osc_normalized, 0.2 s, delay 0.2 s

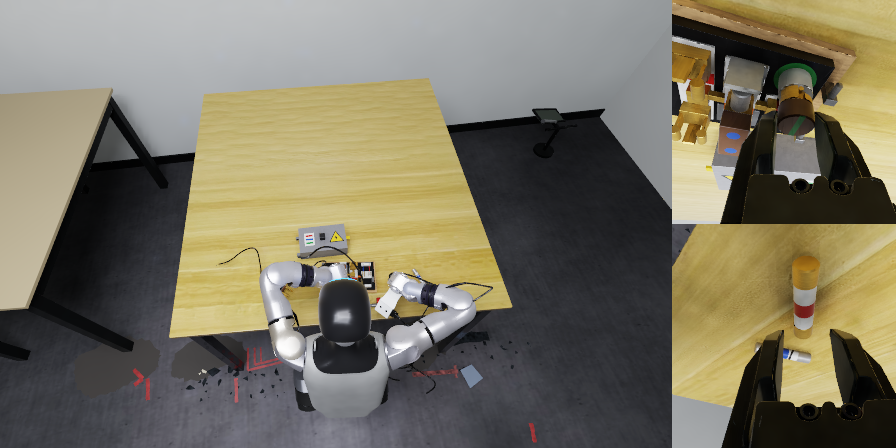R 244 -200 53, 27 -21 -94, 63 78 0, 30. L 281 31 62, 33 8 -94, -25 97 0, 25. Camera -199 20 1181, 53 -1 -85, -3 -100 -1

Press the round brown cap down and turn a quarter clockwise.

[0.000, 0.000, 0.000, 0.000, 0.000, 0.000, 0.26, -0.006, 0.001, 0.005, -0.008, 0.002, -0.260, 0.71]
